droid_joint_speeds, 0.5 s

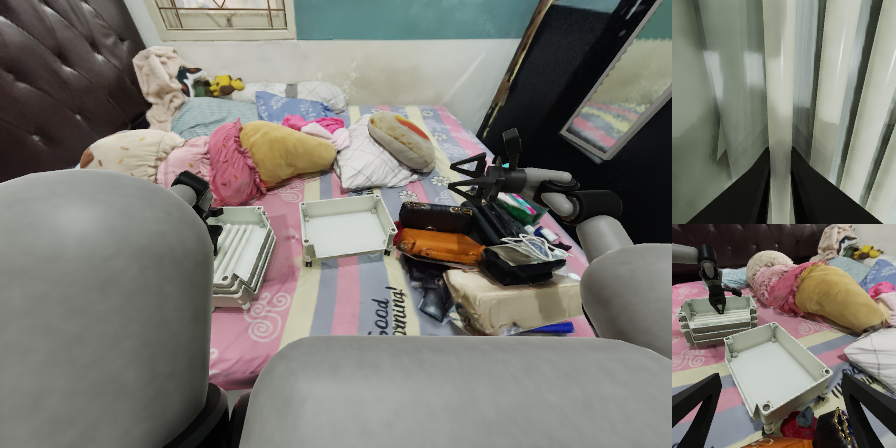R joints 4 45 23 -115 39 20 -74, 533 -226 328, 37 91 -15, 93 -38 -1, 89. L joints -33 41 -20 -64 11 77 -40, 483 448 77, -3 1 -100, -6 -100 -1, 14. Torso joints 371. Base. Camera 65 61 644, 69 0 -72, 1 -100 0

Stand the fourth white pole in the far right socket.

[0.00, 0.00, 0.00, 0.00, 0.00, 0.00, 0.00, 0.01, 0.12, 0.11, 0.11, -0.27, 0.18, 0.03, 0.12, 1.00, 0.000, 0.000, 0.000, 0.000]
